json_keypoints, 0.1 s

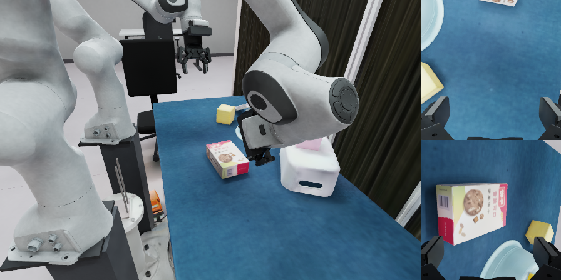R 447 -149 166, -17 74 -65, -15 64 76, 85. L 350 284 252, 3 -35 -94, -93 -35 10, 85. Camera 256 -666 501, 14 84 -52, 99 -16 1
{"right": {"points": [467.4, -237.6, 245.0, 454.5, -182.7, 126.9, 438.6, -116.1, 206.0]}, "left": {"points": [346.1, 326.0, 364.9, 301.2, 265.7, 257.6, 398.9, 302.7, 247.3]}}

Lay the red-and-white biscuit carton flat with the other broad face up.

{"done": true}
